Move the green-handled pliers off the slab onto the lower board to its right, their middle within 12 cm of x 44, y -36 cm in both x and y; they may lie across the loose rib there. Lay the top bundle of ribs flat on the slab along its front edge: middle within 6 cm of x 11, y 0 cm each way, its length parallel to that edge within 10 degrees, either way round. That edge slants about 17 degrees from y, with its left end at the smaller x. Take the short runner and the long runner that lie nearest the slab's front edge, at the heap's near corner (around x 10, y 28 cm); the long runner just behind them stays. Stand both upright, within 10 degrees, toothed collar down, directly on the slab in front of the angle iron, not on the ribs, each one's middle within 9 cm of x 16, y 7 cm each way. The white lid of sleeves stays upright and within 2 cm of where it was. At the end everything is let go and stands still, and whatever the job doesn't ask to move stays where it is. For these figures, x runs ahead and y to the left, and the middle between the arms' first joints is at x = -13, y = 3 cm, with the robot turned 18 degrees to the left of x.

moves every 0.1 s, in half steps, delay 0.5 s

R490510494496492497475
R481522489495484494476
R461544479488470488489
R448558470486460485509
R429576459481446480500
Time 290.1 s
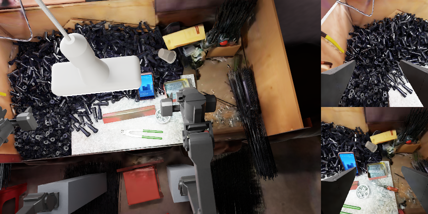C576 R524680309493560580600501509086 L368681293493563577599498511087

R417590453477436476500
R413596449474432475500
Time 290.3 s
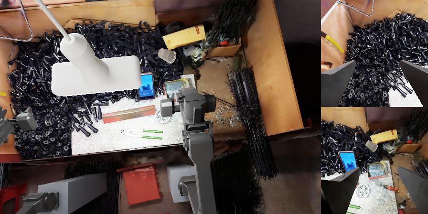C576 R523682308490562578599499514052 L368681293493563577599498511087

R412600447474432475500
R415600448475432476500
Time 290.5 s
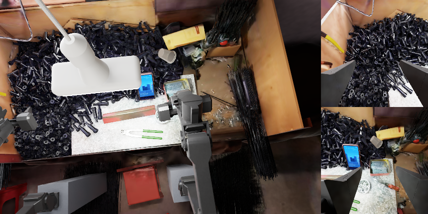C576 R517687305483566573596495527059 L368681293493563577599498511087

R416602450478432477500
R418600451480434481500
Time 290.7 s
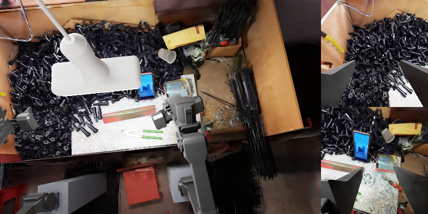C576 R509696300473573563587491548061 L368681293493563577599498511087

R420602450481438483500
R432588460485448487500
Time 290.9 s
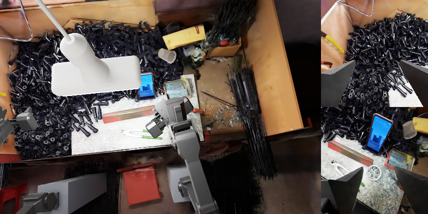C576 R500706295466581548572489568061 L368681293493563577599498511087

R444574467489456492500
R463550478493470495500
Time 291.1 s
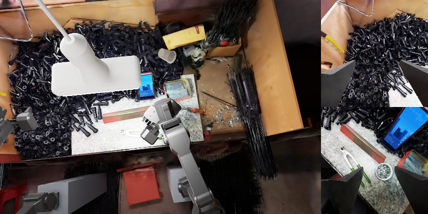C576 R491716290463587533553491584061 L368681293493563577599498511087

R475534485494480496500
R488514495497492499500
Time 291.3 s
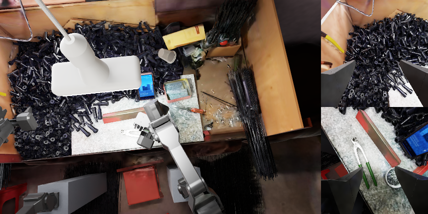C576 R483726285463591518532494594061 L368681293493563577599498511087

R497504499
hold
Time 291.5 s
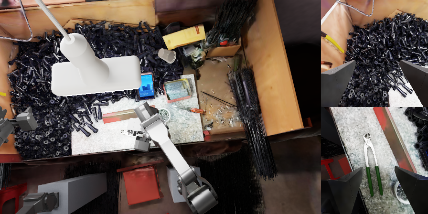C576 R477734281463593509517497599061 L368681293493563577599498511087

hold
hold
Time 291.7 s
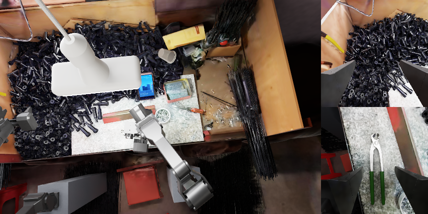C576 R474738279464593504509499600061 L368681293493563577599498511087

hold
R500516500
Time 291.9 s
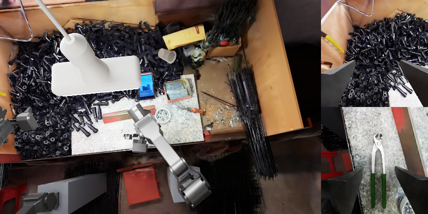C576 R473738279464593503508500600061 L368681293493563577599498511087

R499530503500498500500
R499544503
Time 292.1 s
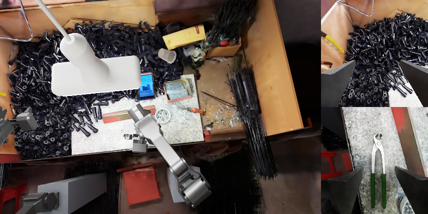C576 R473738279464593503508500600061 L368681293493563577599498511087

R498550501
R498542501
R500536500
R500518500
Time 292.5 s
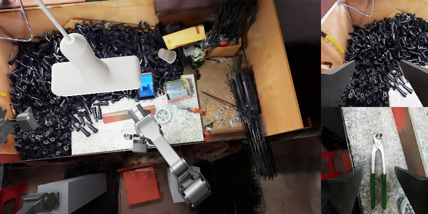C576 R473741279464593503508499600061 L368681293493563577599498511087

R500508500
hold
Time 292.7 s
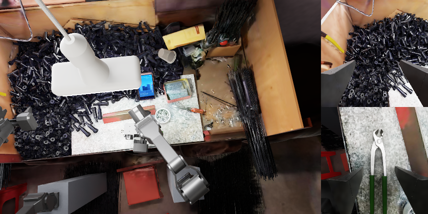C576 R473746280464593503507499600061 L368681293493563577599498511087

hold
R500500500498500501460
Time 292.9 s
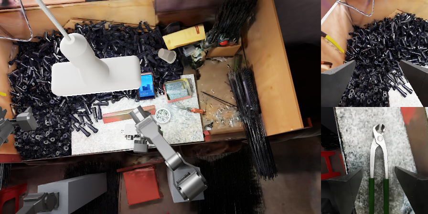C576 R473749280464593503507499600061 L368681293493563577599498511087

R500500500498500501460
R498498501500500500460
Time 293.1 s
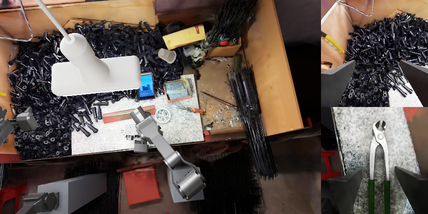C576 R473750280464593503507499600061 L368681293493563577599498511087

R500500500500500500467
R500500500500500500467
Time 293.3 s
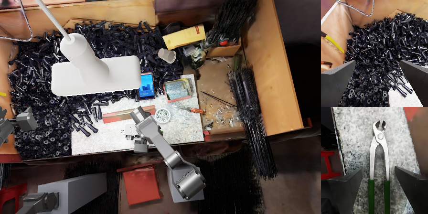C576 R473750280464593503507499600061 L368681293493563577599498511087

R499500498500500500467
R500480500
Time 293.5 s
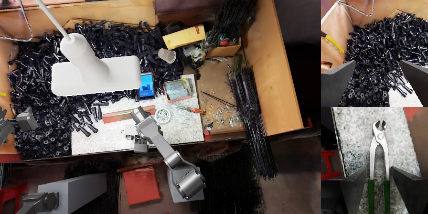C576 R473750280464593502508500600034 L368681293493563577599498511087

R502462499
R508430503501502502490
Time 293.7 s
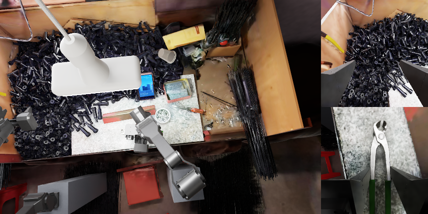C576 R473750280464593503507500600034 L368681293493563577599498511087

R515412504501506502490
R548426508501522502490
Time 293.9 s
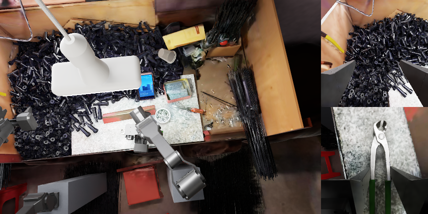C576 R473750280464593503507500600034 L368681293493563577599498511087

R577452512500536500490
R609476518500552500490
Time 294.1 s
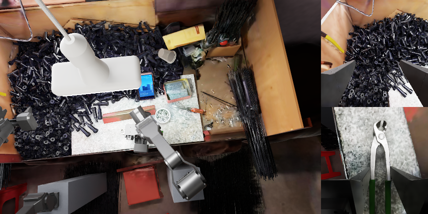C576 R474747279464593502507501600034 L368681293493563577599498511087

R626486521500558500490
R637492520500562500490
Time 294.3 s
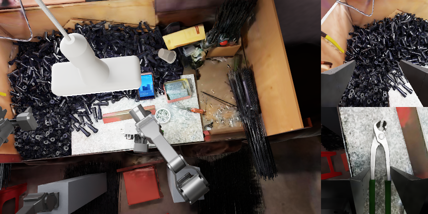C576 R475739280464593503509501600034 L368681293493563577599498511087

R637492520500562500490
R634492528500560500490
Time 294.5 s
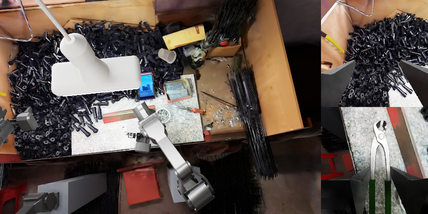C576 R482733281464593507520500598034 L368681293493563577599498511087

R632492538500558500490
R626492554502554499490
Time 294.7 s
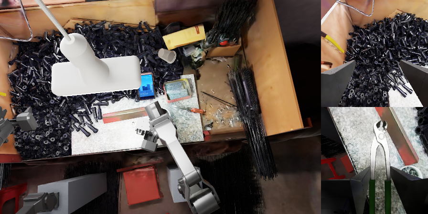C576 R495732283467593514540500592034 L368681293493563577599498511087

R623496565502550499490
R613498581503542501490
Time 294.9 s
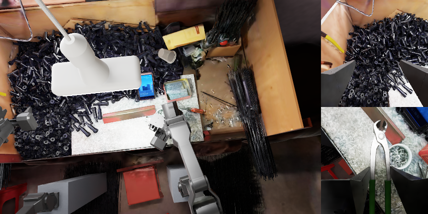C576 R509731285471593521558500581034 L368681293493563577599498511087

R604500590503536501490
R592502602502530499490
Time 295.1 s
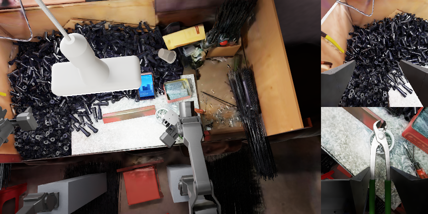C576 R522730289475593526574501568034 L368681293493563577599498511087

R583502611502524499490
R577504616502520499490
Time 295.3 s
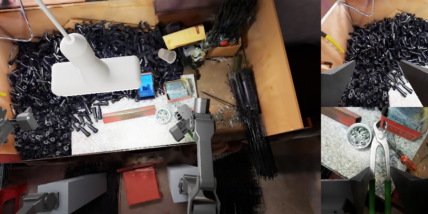C576 R535730295481593530585500553034 L368681293493563577599498511087

R576504619503520501490
R569516611501518502490
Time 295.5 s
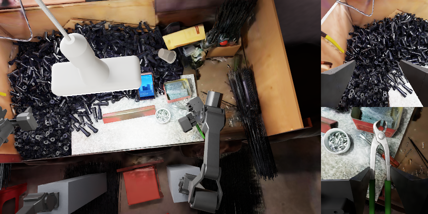C576 R545731304484593533591500542034 L368681293493563577599498511087

R566524604503516501490
R551556573502512499490
